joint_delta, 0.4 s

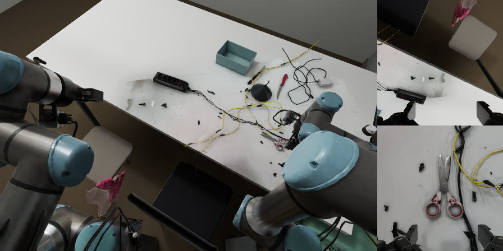R joints 57 -85 128 -133 -90 90, 426 -426 63, 0 0 -100, 84 -55 0, 87. L joints 72 -126 112 -104 -82 -16, 378 355 427, 48 -1 -88, 1 100 -1, 88. Camera 0 49 952, 49 -1 -87, 1 -100 2

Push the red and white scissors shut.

R509508506485500511501
